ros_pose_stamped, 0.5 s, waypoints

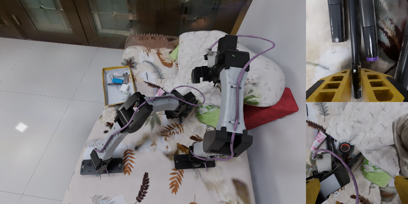R 283 -275 317, 48 0 -88, -1 -100 0, 94. L 273 -148 13, 30 4 -95, 7 -100 -1, 11. Camera -179 -8 868, 54 -3 -84, -5 -100 0
right_pose: {position: {x: 0.2832, y: -0.2753, z: 0.3174}, orientation: {x: 0.969, y: -0.006, z: 0.245, w: 0.001}}
right_gripper: {position: 0.0944}
left_pose: {position: {x: 0.2732, y: -0.1479, z: 0.0130}, orientation: {x: -0.988, y: -0.036, z: -0.153, w: 0.013}}
left_gripper: {position: 0.0112}

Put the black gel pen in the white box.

right_pose: {position: {x: 0.2831, y: -0.2753, z: 0.3174}, orientation: {x: 0.969, y: -0.005, z: 0.245, w: 0.001}}
left_pose: {position: {x: 0.2889, y: -0.1064, z: 0.0889}, orientation: {x: -0.986, y: -0.062, z: -0.152, w: 0.015}}
left_gripper: {position: 0.0057}
